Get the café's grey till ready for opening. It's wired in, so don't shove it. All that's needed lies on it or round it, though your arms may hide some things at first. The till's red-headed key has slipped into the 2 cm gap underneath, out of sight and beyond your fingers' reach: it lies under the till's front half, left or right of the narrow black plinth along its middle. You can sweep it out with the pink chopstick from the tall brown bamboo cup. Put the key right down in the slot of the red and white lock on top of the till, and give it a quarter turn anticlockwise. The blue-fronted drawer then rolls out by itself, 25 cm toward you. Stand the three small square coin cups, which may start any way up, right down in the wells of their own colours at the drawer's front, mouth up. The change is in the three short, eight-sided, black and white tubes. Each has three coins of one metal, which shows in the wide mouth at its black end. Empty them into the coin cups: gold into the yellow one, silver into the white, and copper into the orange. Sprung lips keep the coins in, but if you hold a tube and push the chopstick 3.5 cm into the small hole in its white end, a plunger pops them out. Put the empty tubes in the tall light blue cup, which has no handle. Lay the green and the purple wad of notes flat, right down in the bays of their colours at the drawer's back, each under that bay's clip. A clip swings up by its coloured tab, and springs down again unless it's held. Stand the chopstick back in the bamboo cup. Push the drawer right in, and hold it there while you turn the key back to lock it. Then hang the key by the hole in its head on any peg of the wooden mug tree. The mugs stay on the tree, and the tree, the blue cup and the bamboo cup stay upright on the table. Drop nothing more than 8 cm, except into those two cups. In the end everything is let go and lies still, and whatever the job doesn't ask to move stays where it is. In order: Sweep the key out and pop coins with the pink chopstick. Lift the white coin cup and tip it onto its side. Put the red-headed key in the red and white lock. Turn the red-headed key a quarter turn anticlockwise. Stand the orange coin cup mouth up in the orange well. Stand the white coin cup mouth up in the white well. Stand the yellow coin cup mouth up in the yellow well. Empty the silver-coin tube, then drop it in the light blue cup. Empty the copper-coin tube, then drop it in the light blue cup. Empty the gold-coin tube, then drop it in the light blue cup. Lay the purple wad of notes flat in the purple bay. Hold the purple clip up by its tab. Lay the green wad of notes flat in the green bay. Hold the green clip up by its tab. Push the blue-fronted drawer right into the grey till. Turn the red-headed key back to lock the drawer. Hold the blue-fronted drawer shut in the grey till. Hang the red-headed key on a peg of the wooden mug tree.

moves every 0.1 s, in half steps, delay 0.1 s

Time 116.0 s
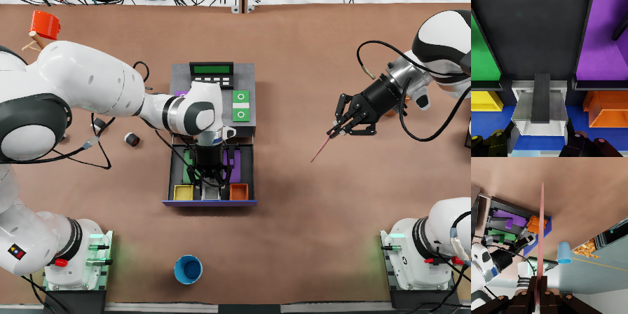C569 R559682334432563462550502413007e628591253 L478744310501573431600499500055e411606314

L494498498
L494500496
L494500498
L496500498
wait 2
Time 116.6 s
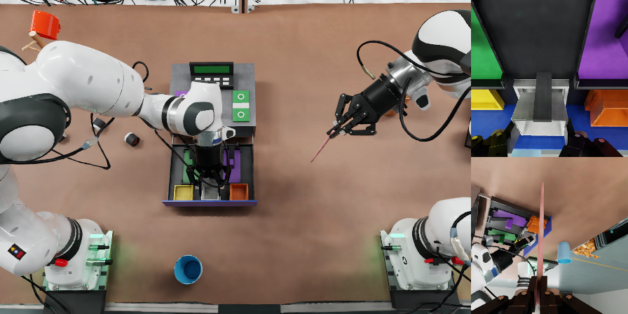C569 R559682334432563462550502413007e628591253 L478744310500573431600499500055e410606314

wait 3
L498500500
hold
hold
L500506500
L500512500
L500512500
L502518502
L502522502
L504522502
